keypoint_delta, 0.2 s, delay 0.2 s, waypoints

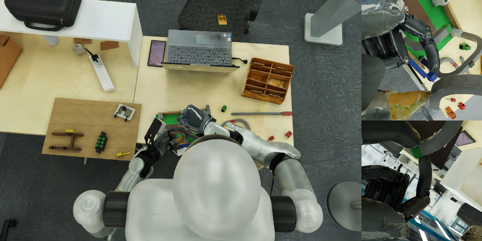R 18 1044 363, -19 83 53, -89 -37 27, 12, tips 29 114 123, 18 133 131, 2 107 74, -19 110 78, -39 109 74. L 9 1099 323, 100 -7 3, -3 -65 -76, 28, tips 55 -112 115, 58 -146 129, 28 -105 67, 7 -114 72, -12 -119 68. Camera 1323, 0 94 33, 100 0 0

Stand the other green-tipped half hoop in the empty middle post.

R500501499489495504511504497t500500500i500500500 L510496502500503504500497496t500501500
